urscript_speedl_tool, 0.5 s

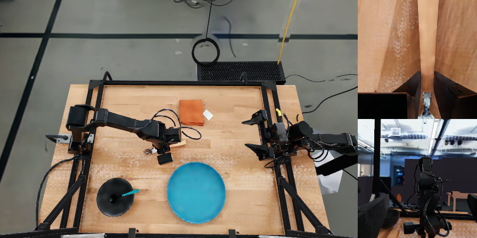R 245 761 281, -94 -33 -3, -2 -3 100, 80. L -69 1003 302, 16 99 5, 25 1 -97, 11. Camera 1029, 0 91 41, 100 0 0

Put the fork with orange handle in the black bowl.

speedl(in_tool([0.000, 0.000, 0.000, 0.00, 0.00, 0.00]), a=5) # right
rq_move(0) # right
speedl(in_tool([-0.072, 0.057, -0.166, -0.14, 0.00, 0.75]), a=5) # left
rq_move(255) # left
